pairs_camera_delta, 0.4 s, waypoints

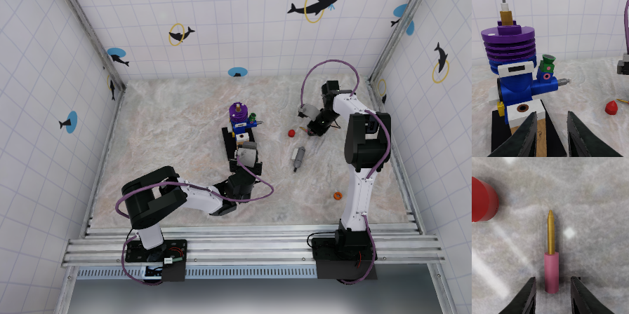R 308 -103 1108, -18 34 92, 63 -68 37, 26. L 44 -35 910, 16 -82 54, 99 11 -11, 23. Camera 945, -4 -49 -87

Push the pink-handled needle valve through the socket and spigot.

R: position x=+0 y=+1 z=+1 rotation rx=+0.0 ry=-0.1 rz=+0.3 grip=-1 | L: position x=+0 y=+0 z=+0 rotation rx=+0.1 ry=+0.1 rz=+0.0 grip=-1
